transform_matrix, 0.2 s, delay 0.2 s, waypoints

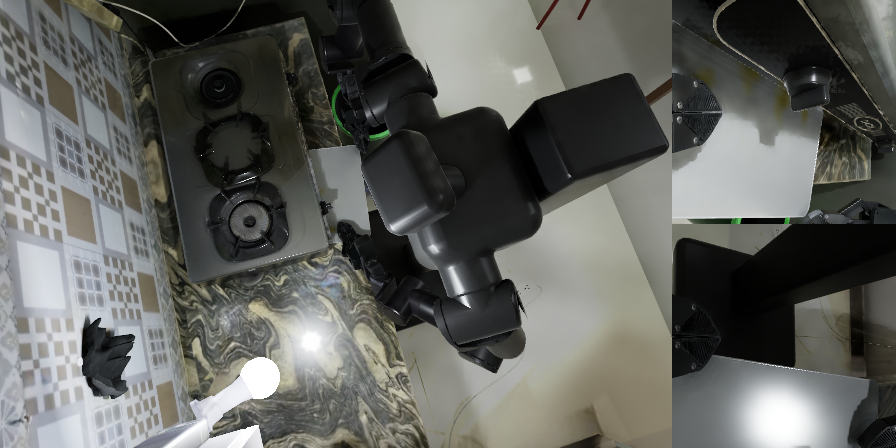R -4 -356 10, -4 64 -76, 100 2 -3, 0. L 149 -117 22, 20 -85 -49, -98 -21 -4, 0. Camera 256 168 1394, -7 -21 -97, -96 30 0
right matrix: 0.005 0.999 -0.041 -0.004 0.765 0.022 0.644 -0.356 0.644 -0.034 -0.764 0.010; gripper: 0.000
left matrix: 0.066 -0.977 0.202 0.149 -0.486 -0.209 -0.849 -0.117 0.872 -0.042 -0.489 0.022; gripper: 0.000

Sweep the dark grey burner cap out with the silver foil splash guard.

right matrix: 0.004 1.000 -0.009 0.021 0.765 0.003 0.644 -0.355 0.644 -0.010 -0.765 0.008
left matrix: 0.079 -0.980 0.183 0.142 -0.503 -0.198 -0.841 -0.112 0.861 -0.025 -0.509 0.010
